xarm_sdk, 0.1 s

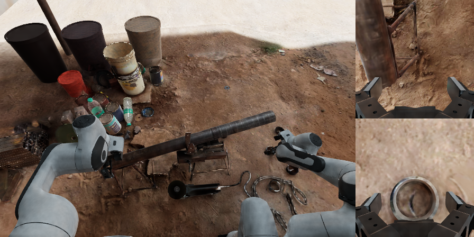R 482 -623 20, 37 18 -91, 32 -95 -6, 85. L 335 274 306, 0 2 -100, -100 0 0, 85. Camera -70 -4 1098, 63 -4 -77, -10 -100 -3
right.set_servo_cartesian([481.6, -623.3, 20.2, -176.4, -23.8, 17.2])
right.set_gripper_position(850)
left.set_servo_cartesian([334.7, 273.9, 306.1, 179.9, 0.9, -89.8])
left.set_gripper_position(849)

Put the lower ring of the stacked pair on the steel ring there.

right.set_servo_cartesian([481.6, -623.2, 20.2, -176.5, -23.8, 17.2])
right.set_gripper_position(809)
